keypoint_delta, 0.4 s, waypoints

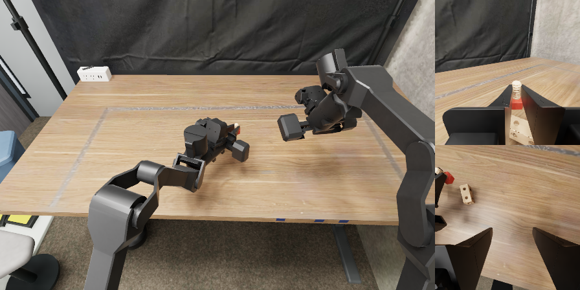R 227 463 460, -10 91 39, 97 1 23, 58. L 44 518 544, 63 5 78, 78 -2 -63, 9. Camera 620, -2 74 67, 100 2 0

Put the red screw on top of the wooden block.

R500500500496501499505501501 L516534497496501502510501491
